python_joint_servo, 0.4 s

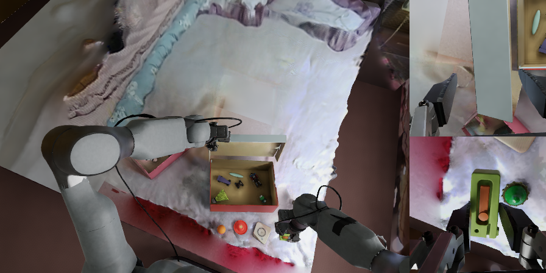R joints 42 44 -110 103 21 -27 -58, 343 -273 116, -16 -14 -98, 92 34 -20, 31. L joints -80 -69 129 -104 -95 22 11, 567 156 345, 44 -9 -89, -86 -33 -39, 65. Camera 120 29 1289, 41 17 -90, 38 -93 0
right.servo_j([0.731, 0.772, -1.912, 1.801, 0.375, -0.464, -1.007])
right.gripper.move(0.031)
left.servo_j([-1.396, -1.207, 2.253, -1.811, -1.658, 0.382, 0.196])
left.gripper.move(0.065)

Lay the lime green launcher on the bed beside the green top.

right.servo_j([0.656, 0.725, -1.949, 1.781, 0.348, -0.447, -0.922])
right.gripper.move(0.015)
left.gripper.move(0.064)
